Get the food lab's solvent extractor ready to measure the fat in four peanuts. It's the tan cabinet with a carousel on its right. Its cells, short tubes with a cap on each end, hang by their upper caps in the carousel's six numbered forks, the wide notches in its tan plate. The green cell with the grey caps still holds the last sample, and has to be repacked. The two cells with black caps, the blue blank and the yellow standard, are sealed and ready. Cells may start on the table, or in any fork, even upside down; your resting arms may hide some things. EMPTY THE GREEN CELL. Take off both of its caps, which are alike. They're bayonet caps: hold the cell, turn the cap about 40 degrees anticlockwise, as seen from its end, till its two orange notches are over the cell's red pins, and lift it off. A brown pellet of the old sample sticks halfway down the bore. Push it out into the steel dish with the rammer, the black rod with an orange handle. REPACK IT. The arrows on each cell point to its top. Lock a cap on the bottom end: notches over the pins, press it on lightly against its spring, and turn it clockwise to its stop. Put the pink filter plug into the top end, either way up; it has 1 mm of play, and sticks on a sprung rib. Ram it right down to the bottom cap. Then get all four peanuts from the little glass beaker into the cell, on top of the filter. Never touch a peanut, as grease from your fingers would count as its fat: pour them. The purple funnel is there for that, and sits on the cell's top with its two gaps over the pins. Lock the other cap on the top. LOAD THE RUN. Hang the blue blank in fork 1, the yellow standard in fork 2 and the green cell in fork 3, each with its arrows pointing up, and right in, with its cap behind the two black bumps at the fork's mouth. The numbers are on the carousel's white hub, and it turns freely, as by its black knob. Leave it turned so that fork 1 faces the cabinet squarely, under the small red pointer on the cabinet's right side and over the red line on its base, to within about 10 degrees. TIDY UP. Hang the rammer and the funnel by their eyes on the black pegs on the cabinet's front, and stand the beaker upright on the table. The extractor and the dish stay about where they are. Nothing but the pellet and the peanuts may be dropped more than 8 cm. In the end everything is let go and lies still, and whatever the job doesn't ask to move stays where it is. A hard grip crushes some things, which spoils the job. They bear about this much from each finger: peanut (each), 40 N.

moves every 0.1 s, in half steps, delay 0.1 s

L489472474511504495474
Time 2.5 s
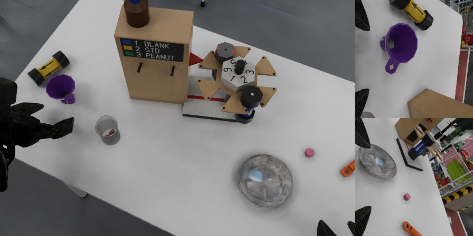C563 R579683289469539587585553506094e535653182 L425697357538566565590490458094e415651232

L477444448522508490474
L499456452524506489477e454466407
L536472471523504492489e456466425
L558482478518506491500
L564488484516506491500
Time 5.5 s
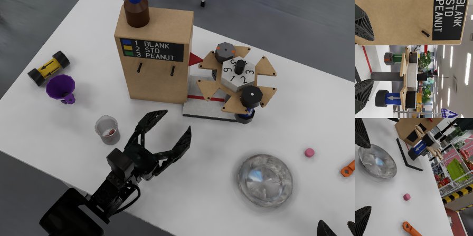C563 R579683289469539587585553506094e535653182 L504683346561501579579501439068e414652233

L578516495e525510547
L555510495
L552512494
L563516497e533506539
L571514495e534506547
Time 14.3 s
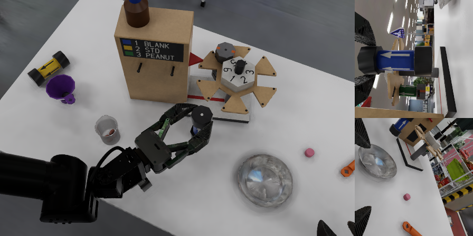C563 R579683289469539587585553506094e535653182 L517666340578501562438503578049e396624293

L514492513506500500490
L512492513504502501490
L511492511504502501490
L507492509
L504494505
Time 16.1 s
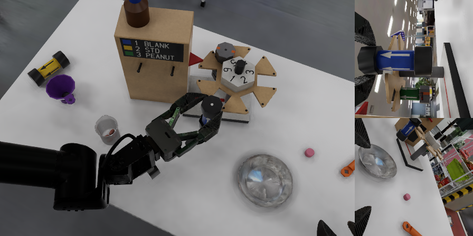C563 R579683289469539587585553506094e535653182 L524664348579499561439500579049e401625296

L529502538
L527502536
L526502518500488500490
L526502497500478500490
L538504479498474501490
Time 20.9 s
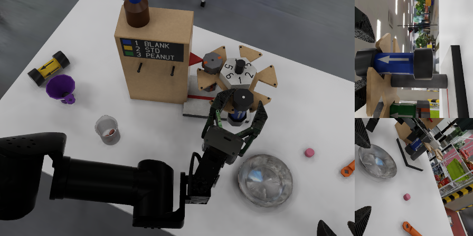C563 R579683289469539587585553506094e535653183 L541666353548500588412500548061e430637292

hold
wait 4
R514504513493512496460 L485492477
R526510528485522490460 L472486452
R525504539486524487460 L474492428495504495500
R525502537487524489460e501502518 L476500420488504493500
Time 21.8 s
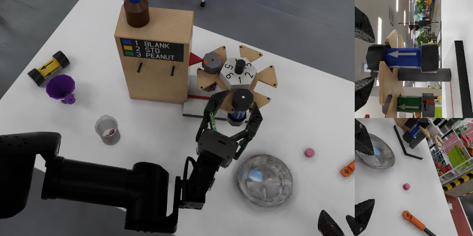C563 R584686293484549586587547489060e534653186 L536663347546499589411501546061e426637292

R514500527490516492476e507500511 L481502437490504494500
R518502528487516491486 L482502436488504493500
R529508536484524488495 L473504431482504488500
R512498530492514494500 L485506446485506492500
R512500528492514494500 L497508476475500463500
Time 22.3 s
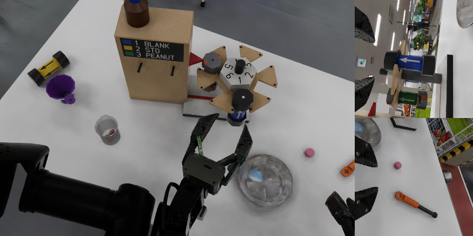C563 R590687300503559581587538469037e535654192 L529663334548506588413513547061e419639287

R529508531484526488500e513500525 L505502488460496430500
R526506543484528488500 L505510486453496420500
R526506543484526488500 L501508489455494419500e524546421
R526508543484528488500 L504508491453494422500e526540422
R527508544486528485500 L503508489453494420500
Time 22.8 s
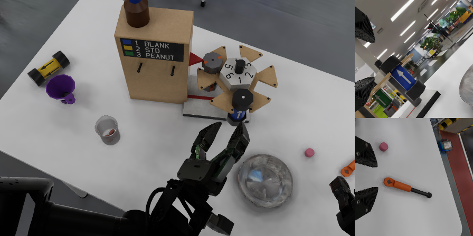C563 R599690306529568567580522444037e537654199 L530663334548505587441575528061e421647275

R527508544486526485500 L503502489454494417500
R525508545484528488500 L506502486452496418500
R525508545486526487500 L505498488452496418500
R522508544486524487500 L502494491451494414500
R509504526492514494500 L496492495452492416500
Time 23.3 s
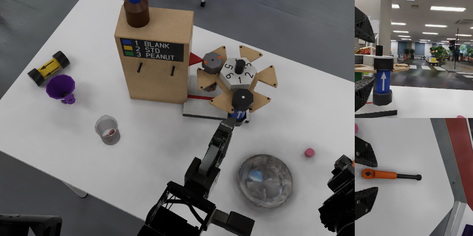C563 R609693316556571543561500421037e542651211 L531664333549506587517597483061e422652259

R496500516 L492494500452490418500
Re532498487 L463488500464492446500
Re539498483 L433482498475494476500
R504502499 L445482495484498488500
L446482492484498488500e450488491
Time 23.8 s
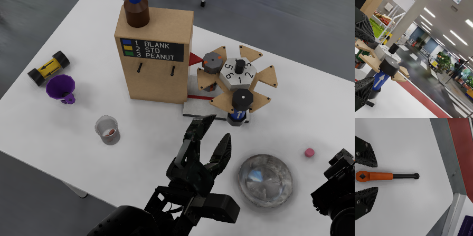C563 R608693318556571543560500420037e548650213 L521662333548512587555574460061e414652243

L439482490482498486500e441484487
Re541494483 L435474491484498486500
Re548492478 L433478489482498486500
R503502497 L431478492480498487500
L433478491482498486500
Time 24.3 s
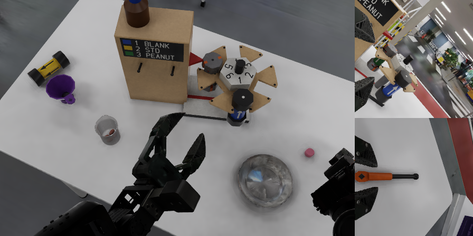C563 R608693318557571543560500420037e552649211 L505658331549522585563559449061e400647237

L429480492482496486500
Re541490484 L428486493480496487500
Re547488483 L430486494482496486500
R503502497 L428490495482496486500
L424494494480494487500
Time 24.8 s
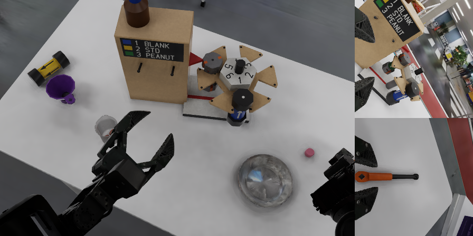C563 R608693318557571543560500420037e557648209 L488656329550531581570541441061e390639225

L426494495482492488500e491466430
Re530490490 L426498495483492490500e497466430
Re534490489 L424504496480492489500
L425502498482492488500
L425502498483490490500
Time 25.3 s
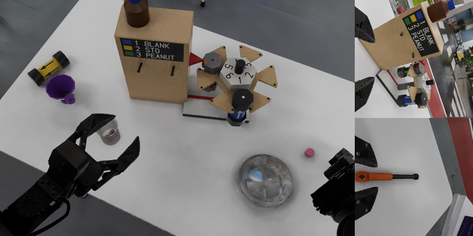C563 R608693318557571543560500420037e560647208 L470657328551540576576522438061e387631211

L426504495483490490500e492468465
L435502497485492492500e483470478
Re523492494 L450502499491494496500
Re523492494 L462502498491496496500
L468502496490496494500e482480497
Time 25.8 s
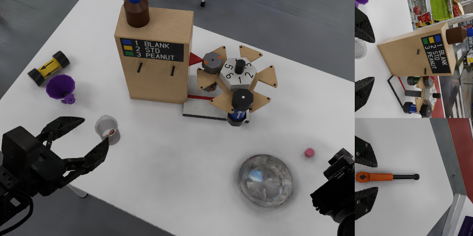C563 R608693318557571542560500420037e562647208 L457659326550547573580508440061e386625204

L469498500495496495500e471474502
L475502499496498499500
L481504497496498499500
L486502495496498499500
L485502498495498497500e474476505
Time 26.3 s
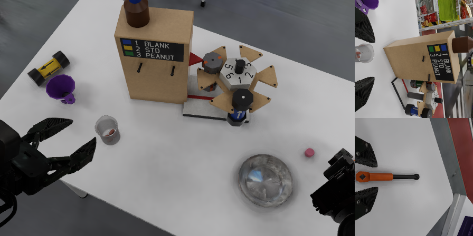C563 R608693318556571542560500420037e563646208 L451659326549549572581503442061e383621204

Re515494496 L487500497e467470509
Re515494496 L484504496496498501500
L489502497
L496496499e488488503
Le488488503
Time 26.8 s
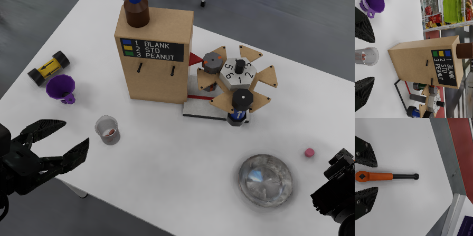C563 R608693318557571542560500420037e564645207 L448659326549550571582501443061e379618205

hold
hold
hold
hold
hold
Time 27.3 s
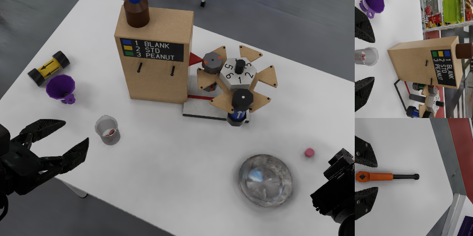C563 R608693318556571542560500420037e565645208 L448659326549550571582501443061e378617205

hold
R508518506
R514532513
R513536511
R507522511
R507518509
R509514510
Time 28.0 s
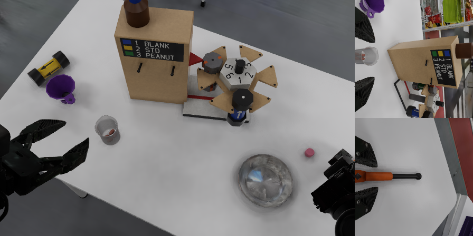C563 R612699320557571542560500420037e565645210 L448659326549550571582501443061e378617205

R507514509
R507510509
R505510509
R504508507
R504508507
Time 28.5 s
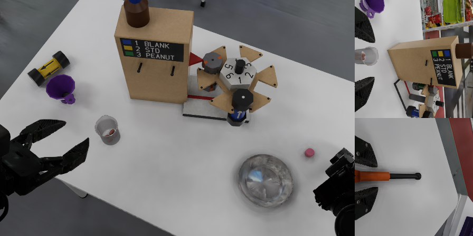C563 R614702322557571542560500420037e565644212 L448659326549550571582501443061e378617205

R504508507
R501504504500500500471
R497502503500500500471e508496500
R497500503502500499479e508496498
R500500500499500498491
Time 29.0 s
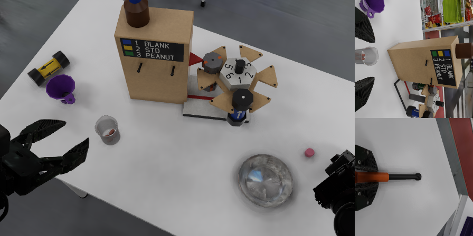C563 R614703323557571542560500420018e566644212 L448659326549550571582501443061e378617205

R500500500500500500491
R500500500500500500491
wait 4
R487460499500496500490
R476422496
R460432499502490499490
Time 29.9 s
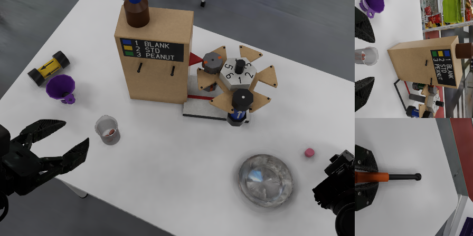C563 R612696322556571542561499421018e566644211 L448659326549550571582501443061e378617205

R440472494502486499490
R427496485500486500490
R447498490500490500490
R450498491498488501490
R439494490498486501490
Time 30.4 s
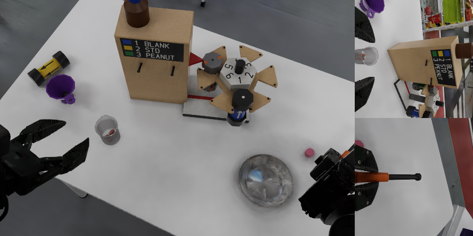C563 R599692321552571548568500427018e565645206 L448659326549550571582501443061e378617205

R426494489500486500490
R448498492500490500490
R448498492500490500490
R437494490500486500490
R426496487498484501490
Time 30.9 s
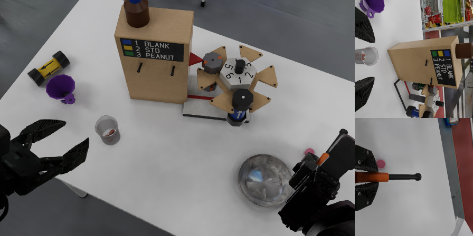C563 R581691318546571554576500435018e563647201 L448659326549550571582501443061e378617205

R450498491498490501490e482508488
R448496493500490500490e480510489
R437494490500488500490
R424494488500484500490
R446496492501488502490
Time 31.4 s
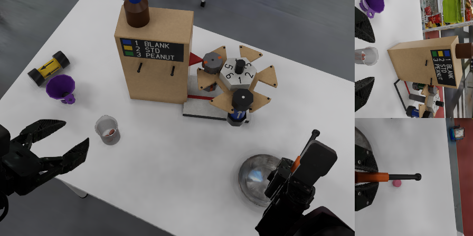C563 R566689316539571558583499444018e559649198 L448659326549550571582501443061e378617205

R448496492500490500490
R437494490500488500490
R422496488501484502490
R448496492500490500490
R448496492500490500490
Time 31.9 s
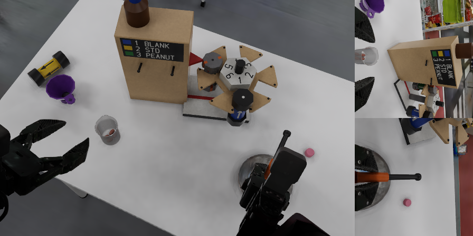C563 R552689313533571562588500452018e557650196 L448659326549550571582501443061e378617205

R436494493500486500490
R424494488498484501490
R448496492500490500490
R446496494501490502490
R435494491500486500490
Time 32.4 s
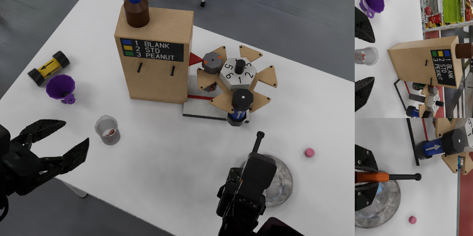C563 R538688311527572564592500461018e554651196 L448659326549550571582501443061e378617205

R422492488500484500490
R448496492500490500490
R455514510500486500490
R454530527502480499490
R459530526502480499490
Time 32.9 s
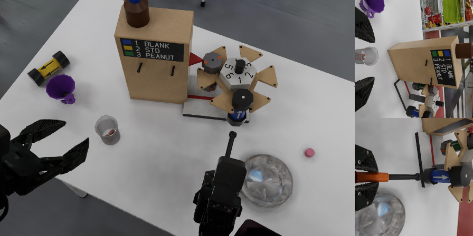C563 R522690312517571568597500475018e552651198 L448659326549550571582501443061e378617205

R485532521500488500490
R503536520
R509534516501498498490
R503528512501496498490
R504518505
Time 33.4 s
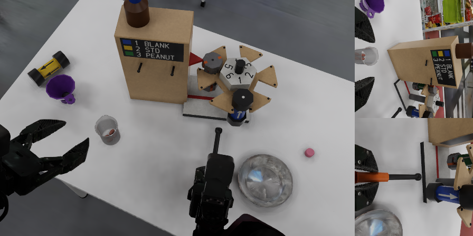C563 R520698317513571569598500482018e554650200 L448659326549550571582501443061e378617205

R503514503
R503514503
R502516501e511496503
R502514499e511496503
R502514499
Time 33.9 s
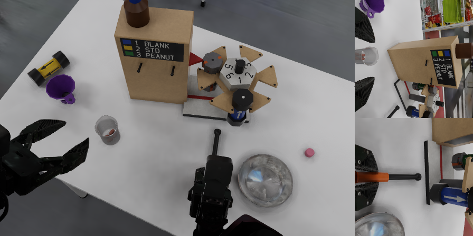C563 R521701317513571569598500482018e555650201 L448659326549550571582501443061e378617205

R502514499
R502512501
R502506499
hold
hold
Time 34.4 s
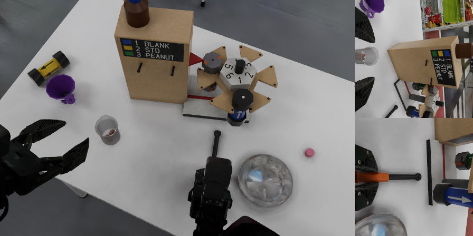C563 R521703317513571570598500482018e555650201 L448659326549550571582501443061e378617205

hold
R500502500500500500519
R500502500500500500519
R500500500500500500516
R502500499500500500507
hold
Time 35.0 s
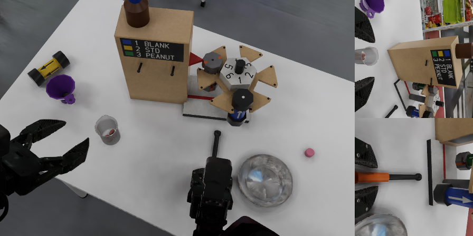C563 R521703317513571569598500482035e555650200 L448659326549550571582501443061e378617205

hold
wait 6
R496464478
R492428457
R487402477506504498500
R486394502511510495500
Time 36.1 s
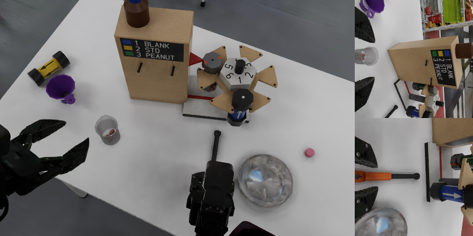C563 R520692312515570570598498480035e554650200 L448659326549550571582501443061e378617205

R485394535517516495500
R489398557519520495500
R503414580521520492500
R513430594521518492500
R521452583516516491500
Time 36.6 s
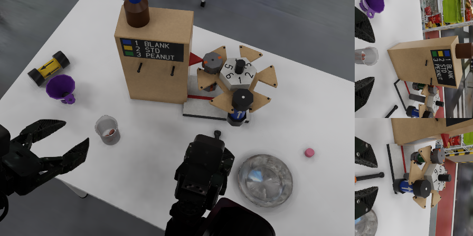C563 R521668327532556576593497463035e545651210 L448659326549550571582501443061e378617205

R518462572515512494500
R518470566513512494500
R512480542509508495500
R510480543509506495500
R515476556511510495500
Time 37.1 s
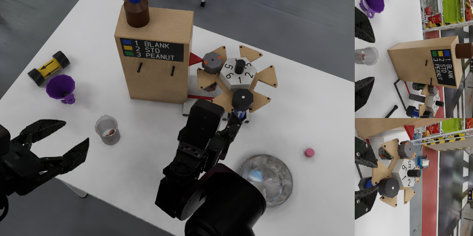C563 R525661342541546578589498454035e542648222 L448659326549550571582501443061e378617205

R516470560512512497500
R508478543508508498500e508480543
R508482535507506496500e516480537
R511484532507504494500
R507488527505504496500
